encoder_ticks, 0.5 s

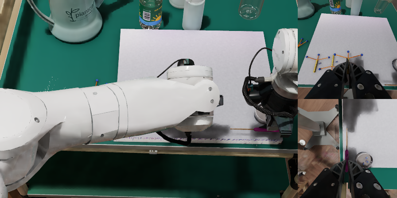R joints -8 -54 -10 -60 9 23 72, 518 -236 52, 0 1 -100, 100 2 0, 8. L joints 10 -84 15 -67 -140 8 58, 557 -51 68, 51 -4 -86, 4 -100 7, 4. Camera 26 14 870, 56 1 -83, 4 -100 1
1956,1429,1935,1364,2147,2304,2862,8,2156,1089,2217,1284,450,2143,2711,4

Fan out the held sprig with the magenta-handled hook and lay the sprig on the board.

1933,1417,1933,1387,2147,2293,2842,0,2164,1040,2232,1335,449,2163,2738,0
